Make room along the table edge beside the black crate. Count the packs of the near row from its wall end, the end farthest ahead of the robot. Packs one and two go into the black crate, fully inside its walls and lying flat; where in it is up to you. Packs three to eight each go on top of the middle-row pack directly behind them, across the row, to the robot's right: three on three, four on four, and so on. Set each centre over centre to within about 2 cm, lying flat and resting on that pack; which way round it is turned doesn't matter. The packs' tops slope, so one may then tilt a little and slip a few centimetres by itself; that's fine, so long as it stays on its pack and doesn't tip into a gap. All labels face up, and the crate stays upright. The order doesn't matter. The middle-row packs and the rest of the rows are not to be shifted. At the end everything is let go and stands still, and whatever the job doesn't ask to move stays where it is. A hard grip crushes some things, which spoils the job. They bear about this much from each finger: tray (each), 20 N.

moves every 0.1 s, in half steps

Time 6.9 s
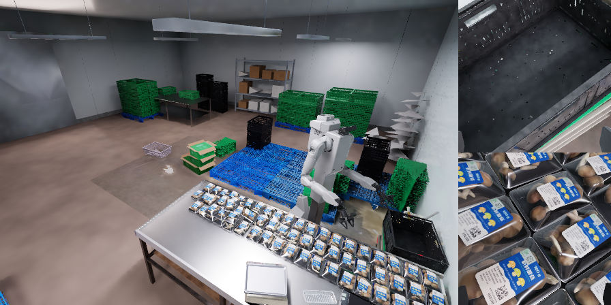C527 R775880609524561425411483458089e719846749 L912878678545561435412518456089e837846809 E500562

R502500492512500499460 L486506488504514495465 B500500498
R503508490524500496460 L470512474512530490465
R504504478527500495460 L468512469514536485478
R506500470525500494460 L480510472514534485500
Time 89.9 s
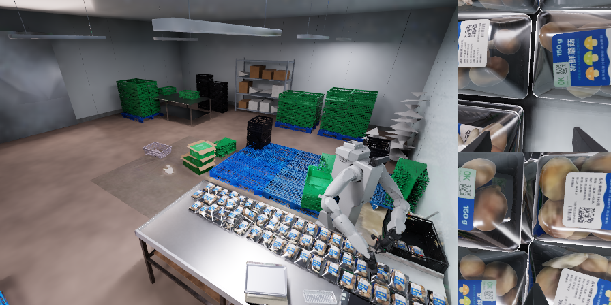C527 R777900514543590497454519413000e709814607 L810900565458591502548520585053e901851649 E500562

B485487490
B485487491
B485488491
B485488491
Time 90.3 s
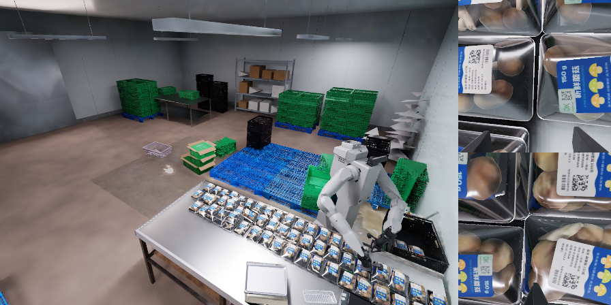C527 R770900517543590496452519414000e704814611 L804900567458591503549520585053e896851649 E500562

B484488491
B484488491
B484487491
B484487491
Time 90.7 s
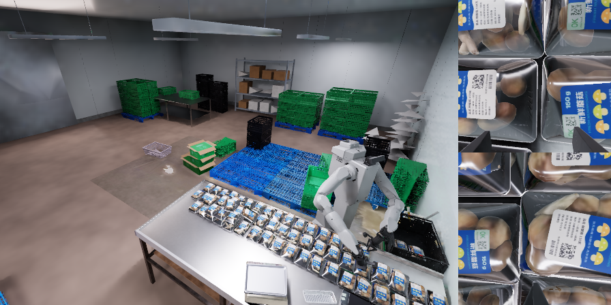C527 R761900520543590496451519415000e697814616 L796900570458591504551520583053e890851650 E500562

B485487491
B485487490
B485488490
B485488491
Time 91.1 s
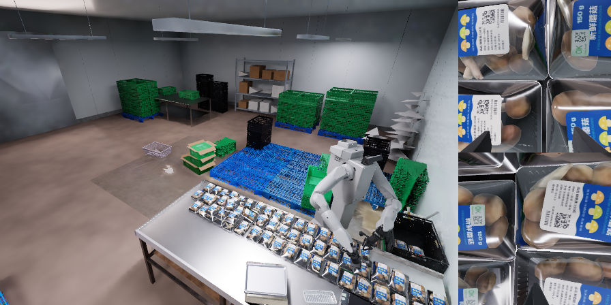C527 R753900524543590495449519416000e690814621 L789900573458591505553520582053e885851651 E500562

B484488491
B484488491
B484487491
B485487491
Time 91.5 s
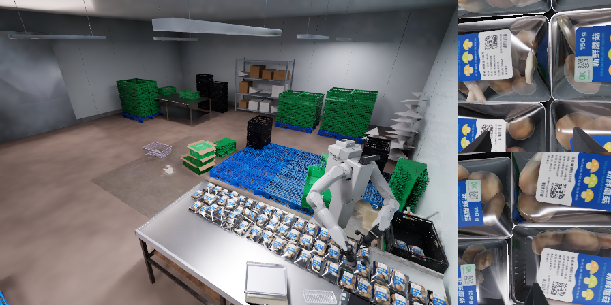C527 R746900527543590494447519417000e685814625 L783900576458591505554520581053e880851652 E500562

B485487491
B485487491
B485488490
B485488490
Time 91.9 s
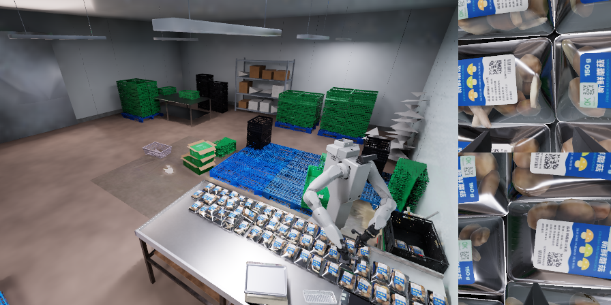C527 R737900531543590493446519418000e679814630 L775900579458591506556520580053e874851653 E500562

B485488491
B485488491
B484487491
B484487491
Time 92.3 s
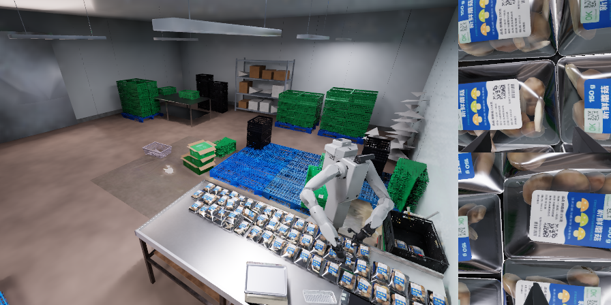C527 R729900535543590492444519419000e673814636 L768900582458591507558520579053e868851654 E500562

B484487491
B485487491
B485488491
B485488491
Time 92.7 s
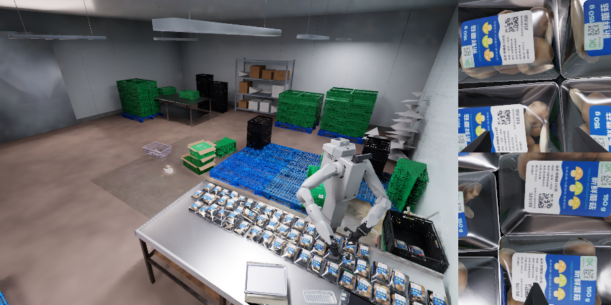C527 R722900539543590491442519421000e667814641 L761900585458591508559520578053e863851655 E500562

B485488491
B485487491
B485487491
B484487490
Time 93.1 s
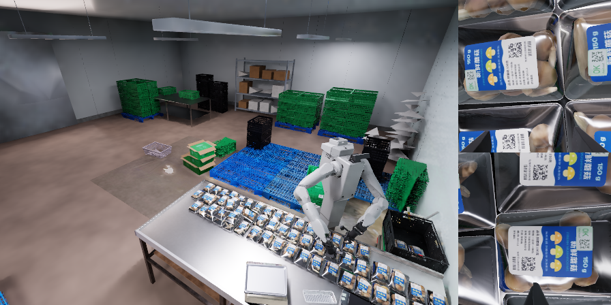C527 R714900543542590490441519422000e661814646 L755900589458591509561520577053e858851657 E500562

B484487490
B484488491
B485488491
B489491494
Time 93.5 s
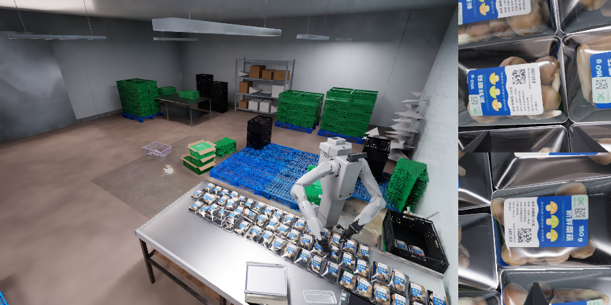C527 R707900547542590490440519423000e657814651 L749900592459591509562520576053e853851658 E500562

B493493496
B496496498
hold
hold
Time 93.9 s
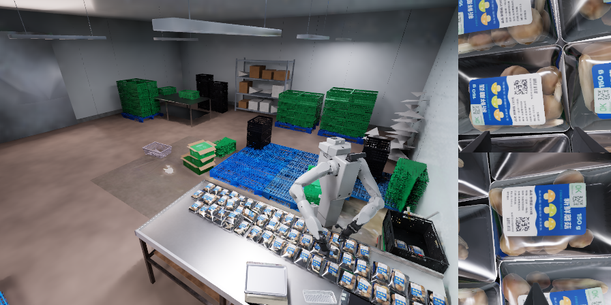C527 R704900549542590489439519423000e654814653 L746900593459591510563520575053e851851659 E500562

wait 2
R526502503498498501500 L523504508501498498500
R554504508495498503500 L544506514501496496500
R574506516495496503500 L565508513501496496500
R580506520 L574512512502496494500
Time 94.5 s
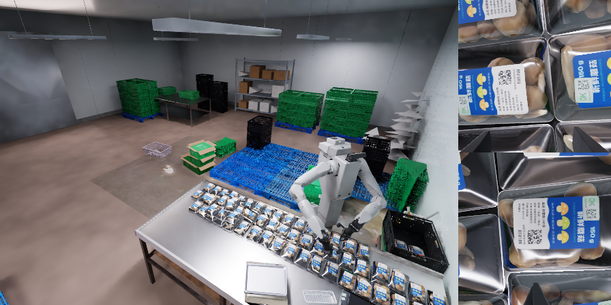C527 R712900551540591487439515422000e654815653 L753900596460591510562519576053e857851660 E500562

R572506517498496501500 L567512512502496494500
R572506517496496501500 L565510513501496496500
R576506519 L562506517501496496500
R580506520498496501500 L566506518502496494500
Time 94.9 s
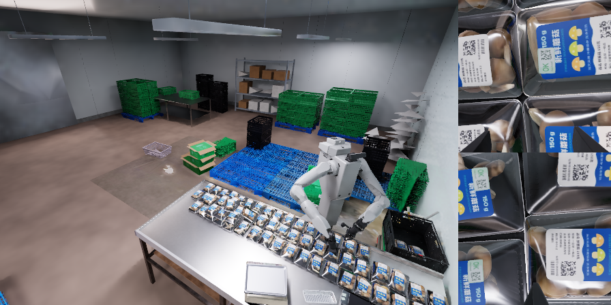C527 R725901553538591485440512421000e656816652 L765901599463592510561516578053e867852663 E500562

R553506512 L545508508
R555504513498496499500 L546508506
R561504512496498499500 L553506512499498496500
R578506519496498499500 L563504519500498494500
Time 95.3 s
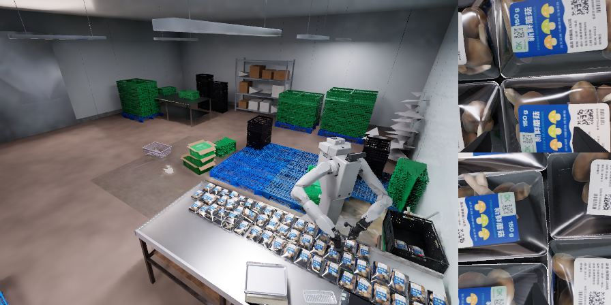C527 R736901555538591483441510420000e658818650 L774901601465593510560515578053e875852666 E500562

R550506514 L549506509
R558508516498496499500 L550508505501496496500
R564506515 L556506509501496496500
R578506519496496501500e523510477 L565506513502496494500
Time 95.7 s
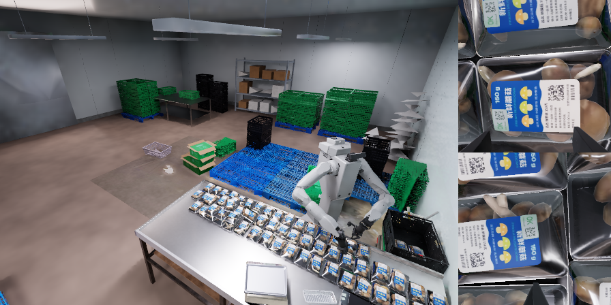C527 R747902558537591481441507420000e661821648 L783902603468594510559512580053e883851669 E500562

R585506521e528510474 L571508515502496494500
R587504522498494501500 L573510514500496494500
R586494511494496500500 L572508515500496494500
R554496506 L544506512
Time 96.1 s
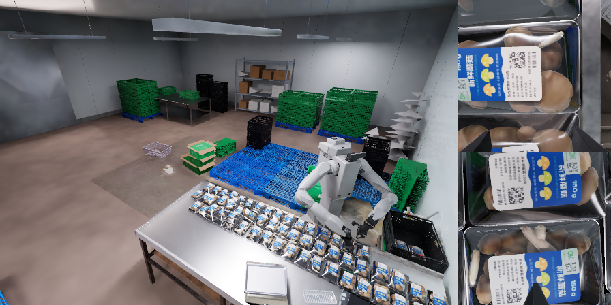C527 R762903561537591479443505418000e666824644 L796903606471595510558510581053e892850674 E500562

R555502513498498499500 L543506510501498496500
R562504515496498501500e527504476 L553506512501498496500
R576504518e533504472 L562506517502496494500
R583506522498496499500 L572508515502496494500
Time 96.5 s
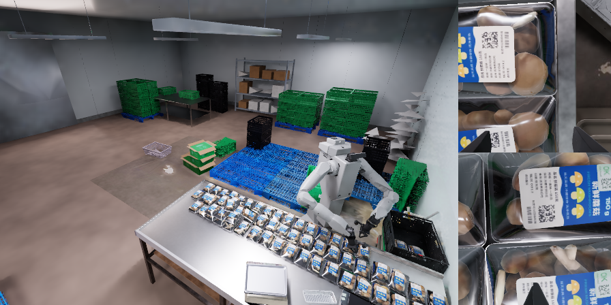C527 R771906565535591479443503418000e671825641 L804903609473596510557507582053e898848678 E500562

R592492510494496498500 L573510513502496494500
R587498515494494498500 L571510513502496494500
R574528518498494499500 L559528510502496494500
R562548515e545512473 L548548507
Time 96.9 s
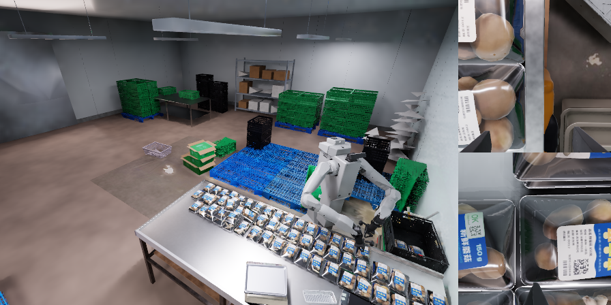C527 R787906566537590476445500416000e679829636 L817905611476597511555504584053e905847683 E500562

R553558512501498498500e542510474 L540556505501498498500
R532550504 L525558500e503508511
R518532488499498496500 L511552497e495510503
R503536495 L502540494
